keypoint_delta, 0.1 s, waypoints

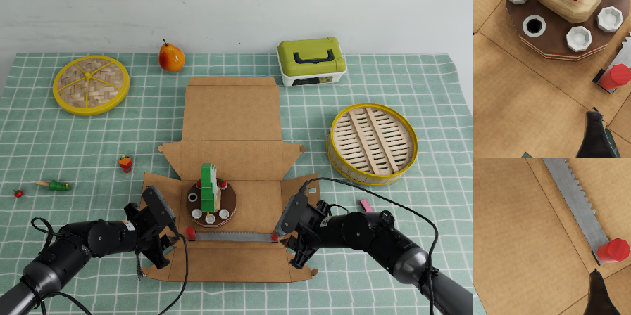R 115 759 222, -44 87 21, 48 2 88, 36. L -145 756 225, 42 85 30, 56 2 -83, 35. Camera 851, 0 88 47, 100 0 0

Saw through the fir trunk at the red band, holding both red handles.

R504503498499500502507499509 L512502505503501481505504493
